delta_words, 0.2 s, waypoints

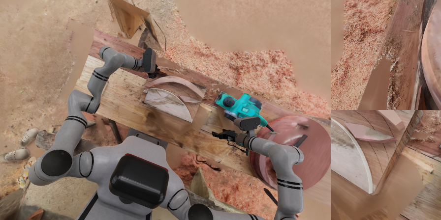R 281 744 -194, -30 95 -3, 95 30 11, 62. L -44 845 129, 50 87 -4, -9 0 -100, 18. Camera 908, 0 99 -10, 100 0 0

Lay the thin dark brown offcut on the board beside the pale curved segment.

R up 1 near 1 tipaway 0 close 1 L left 1 down 1 cw 1 open 14
